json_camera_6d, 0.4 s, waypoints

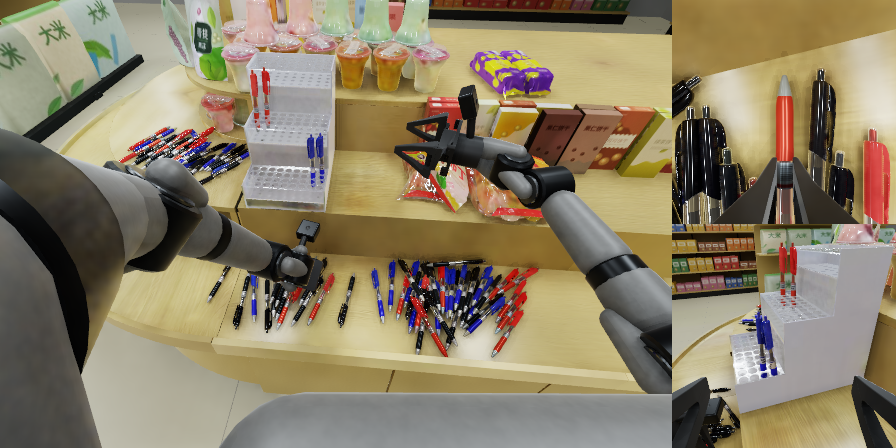R 135 -163 632, -92 -27 26, 38 -66 65, 89. L -69 118 789, 17 24 96, 95 24 -22, 9. Base. Camera 663, 0 -70 -72
{"right": {"position": [0.135, -0.163, 0.632], "rotation": [0.005, -0.704, -0.710, 0.380, -0.655, 0.653], "gripper": 0.089}, "left": {"position": [-0.069, 0.118, 0.789], "rotation": [0.281, -0.942, 0.183, 0.945, 0.239, -0.222], "gripper": 0.009}, "base": [0.000, 0.000, 0.000]}

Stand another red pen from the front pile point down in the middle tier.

{"right": {"position": [0.135, -0.163, 0.631], "rotation": [0.012, -0.703, -0.711, 0.371, -0.658, 0.656], "gripper": 0.089}, "left": {"position": [-0.062, 0.118, 0.784], "rotation": [0.291, -0.938, 0.190, 0.944, 0.250, -0.215], "gripper": 0.000}, "base": [0.000, 0.000, 0.000]}
